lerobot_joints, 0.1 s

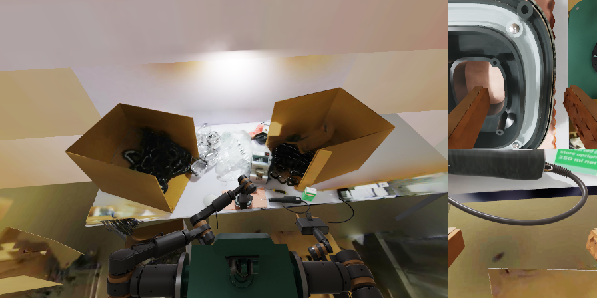R joints 76 -84 70 128 -18 -64 -158, 360 -431 50, 79 0 -61, 0 -100 0, 72. L joints -130 -135 131 -44 -3 97 34, 459 -75 43, 0 -9 -100, -100 4 0, 42. Camera -108 50 1204, 66 -1 -75, -2 -100 -1
{"right_j1.pos": 76.1, "right_j2.pos": -83.9, "right_j3.pos": 70.3, "right_j4.pos": 128.2, "right_j5.pos": -17.6, "right_j6.pos": -64.1, "right_j7.pos": -158.5, "right_grip.pos": 100, "left_j1.pos": -129.5, "left_j2.pos": -134.7, "left_j3.pos": 130.7, "left_j4.pos": -44.2, "left_j5.pos": -3.2, "left_j6.pos": 96.5, "left_j7.pos": 34.4, "left_grip.pos": 59}

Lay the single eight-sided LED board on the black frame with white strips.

{"right_j1.pos": 76.1, "right_j2.pos": -83.9, "right_j3.pos": 70.3, "right_j4.pos": 128.2, "right_j5.pos": -17.6, "right_j6.pos": -64.1, "right_j7.pos": -158.5, "right_grip.pos": 100, "left_j1.pos": -129.5, "left_j2.pos": -134.7, "left_j3.pos": 130.7, "left_j4.pos": -44.2, "left_j5.pos": -3.2, "left_j6.pos": 96.5, "left_j7.pos": 34.4, "left_grip.pos": 58}
